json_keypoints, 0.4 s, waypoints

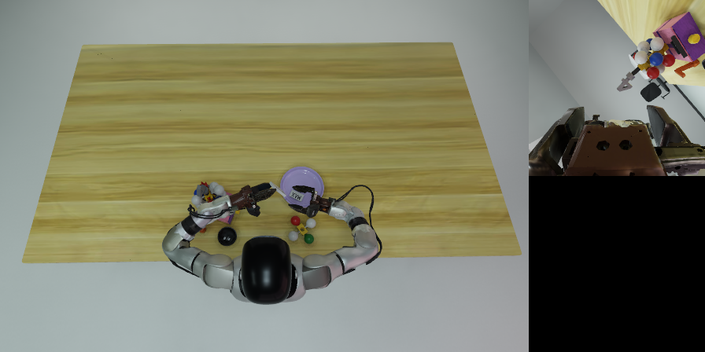R 264 -93 252, 28 96 -5, -64 15 -76, 71. L 263 -12 365, 36 -93 5, -69 -23 68, 30. Camera -25 -7 1230, 36 2 -93, 1 -100 -2
{"right": {"points": [230.2, -208.0, 258.7, 293.2, -99.7, 286.5, 235.7, -86.5, 217.9]}, "left": {"points": [219.6, 99.9, 358.8, 245.3, -17.8, 381.7, 280.1, -6.1, 347.3]}}

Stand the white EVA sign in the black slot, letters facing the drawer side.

{"right": {"points": [242.6, -180.0, 291.0, 267.0, -55.8, 312.3, 245.8, -70.1, 224.8]}, "left": {"points": [242.1, 99.7, 330.2, 257.5, -13.4, 292.1, 275.1, -7.0, 285.2]}}
